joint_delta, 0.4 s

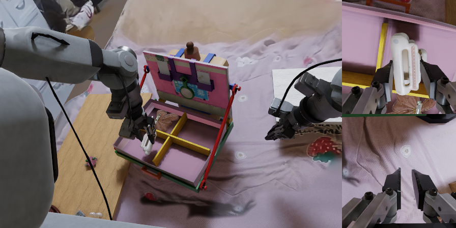R joints -108 -37 45 95 74 -6 -41, 480 -249 186, 17 48 -86, 94 -35 0, 17. L joints 109 79 -56 -99 -8 -38 33, 443 122 193, 0 2 -100, 9 100 2, 32. Camera 1 -193 860, 61 29 -74, 19 -96 -22

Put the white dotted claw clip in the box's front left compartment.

R500500500500500500500501 L553463462507529528538468
